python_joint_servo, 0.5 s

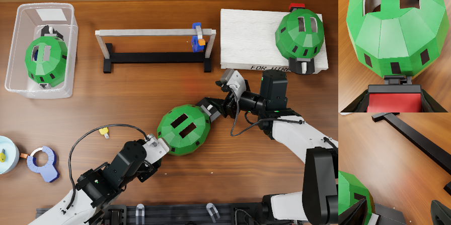R joints 1 91 37 12 -46 -32, 352 -112 99, 47 74 -48, 83 -55 -4, 62. L joints -43 52 15 -9 -1 11, 184 69 68, 50 -49 -71, -78 -62 -13, 46. Camera 30 32 894, 31 -1 -95, -2 -100 0
right.servo_j([0.024, 1.591, 0.639, 0.211, -0.795, -0.564])
right.gripper.move(0.062)
left.servo_j([-0.746, 0.900, 0.258, -0.150, -0.011, 0.192])
left.gripper.move(0.046)

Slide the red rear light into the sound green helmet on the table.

right.gripper.move(0.063)
left.servo_j([-0.747, 0.934, 0.243, -0.110, -0.017, 0.186])
left.gripper.move(0.000)
